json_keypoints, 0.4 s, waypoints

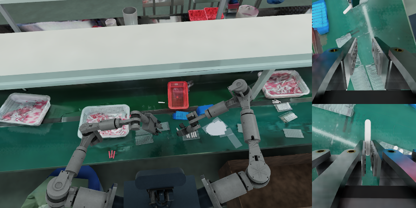R 432 -185 69, 36 13 -92, 36 -93 1, 7. L 415 -40 168, 13 -41 -91, -93 26 -25, 21. Camera -144 17 1295, 56 -4 -83, -8 -100 -1
{"right": {"points": [388.3, -200.7, 180.0, 427.0, -172.4, 69.2, 436.7, -197.2, 69.4]}, "left": {"points": [399.6, 8.4, 276.2, 395.9, -35.0, 162.5, 434.2, -45.5, 172.7]}}

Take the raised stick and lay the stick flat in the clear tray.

{"right": {"points": [382.3, -230.4, 144.9, 417.5, -218.0, 30.3, 418.5, -240.7, 30.4]}, "left": {"points": [399.7, 8.3, 276.2, 395.5, -34.9, 162.4, 434.8, -45.7, 172.8]}}
